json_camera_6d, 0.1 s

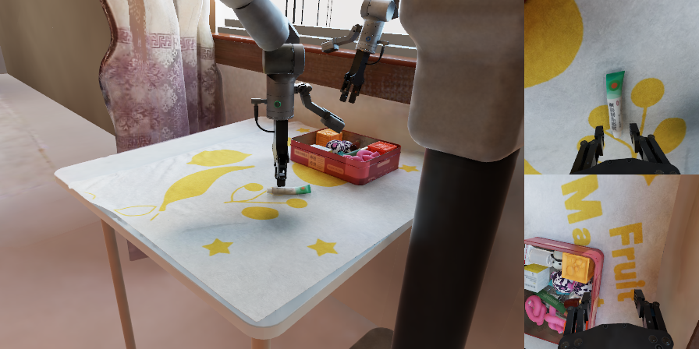R 258 -229 1136, -26 92 30, 59 -9 80, 56. L 40 7 847, 1 92 39, 8 39 -92, 34. Camera 384, 0 -92 -40
{"right": {"position": [0.258, -0.229, 1.136], "rotation": [-0.762, -0.383, 0.522, 0.594, -0.092, 0.799], "gripper": 0.056}, "left": {"position": [0.040, 0.007, 0.847], "rotation": [0.996, -0.039, 0.076, 0.085, 0.389, -0.917], "gripper": 0.034}}

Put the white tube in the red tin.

{"right": {"position": [0.258, -0.229, 1.136], "rotation": [-0.762, -0.383, 0.522, 0.593, -0.091, 0.800], "gripper": 0.056}, "left": {"position": [0.041, 0.018, 0.853], "rotation": [0.997, -0.039, 0.072, 0.082, 0.389, -0.918], "gripper": 0.035}}
